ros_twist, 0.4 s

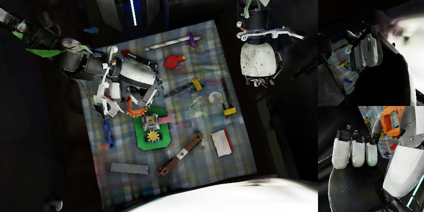R 469 -70 177, 18 -5 -98, -10 -99 4, 42, tips 39 108 72, 40 40 80, 22 77 8, 37 76 -6, 51 75 -20. L 427 316 132, -8 2 -100, 98 -18 -8, 27, tips 45 -96 67, 42 -42 69, 27 -70 9, 41 -69 -5, 55 -66 -17. Camera 666 -52 1104, -19 5 -98, 23 97 0

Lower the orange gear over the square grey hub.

right_twist: {linear: {x: 0.061, y: 0.051, z: -0.049}, angular: {x: 0.05, y: -0.13, z: 0.04}}
right_gripper: {position: 0.028}
right_thumb: {thumb_x: 0.000, thumb_y: 0.000, thumb_z: 0.000}
right_index: {index_x: 0.000, index_y: 0.000, index_z: 0.000}
right_middle: {middle_x: 0.000, middle_y: 0.000, middle_z: 0.000}
right_ring: {ring_x: 0.000, ring_y: 0.000, ring_z: 0.000}
right_little: {little_x: 0.000, little_y: 0.000, little_z: 0.000}
left_twist: {linear: {x: 0.000, y: 0.000, z: 0.000}, angular: {x: 0.00, y: 0.00, z: 0.00}}
left_gripper: {position: 0.034}
left_thumb: {thumb_x: 0.000, thumb_y: 0.000, thumb_z: 0.000}
left_index: {index_x: 0.000, index_y: 0.000, index_z: 0.000}
left_middle: {middle_x: 0.000, middle_y: 0.000, middle_z: 0.000}
left_ring: {ring_x: 0.000, ring_y: 0.000, ring_z: 0.000}
left_little: {little_x: 0.000, little_y: 0.000, little_z: 0.000}
